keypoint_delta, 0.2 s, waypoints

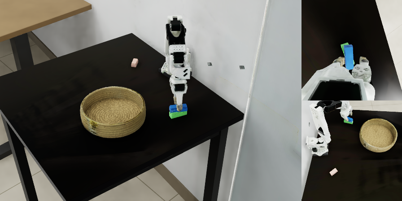R 87 810 1019, 1 98 -20, 12 -20 -97, 32. Camera 854, 0 61 79, 100 0 0

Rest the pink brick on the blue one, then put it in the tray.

R491481500499500508501500499
